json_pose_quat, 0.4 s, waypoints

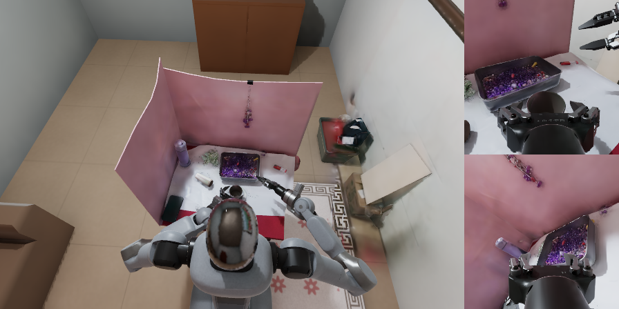R 474 -132 169, 67 69 -28, 28 -58 -76, 69. L 433 -1 68, 74 -49 -46, -55 -84 1, 95. Camera -182 -7 1381, 55 3 -83, 6 -100 0
{"right": {"position": [0.474, -0.132, 0.169], "rotation": [0.454, -0.799, 0.046, -0.391], "gripper": 0.069}, "left": {"position": [0.433, -0.001, 0.068], "rotation": [0.151, 0.819, -0.241, 0.499], "gripper": 0.095}}

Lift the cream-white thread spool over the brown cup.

{"right": {"position": [0.481, -0.124, 0.169], "rotation": [0.399, -0.813, -0.037, -0.423], "gripper": 0.068}, "left": {"position": [0.424, 0.030, 0.116], "rotation": [0.173, 0.802, -0.213, 0.531], "gripper": 0.093}}
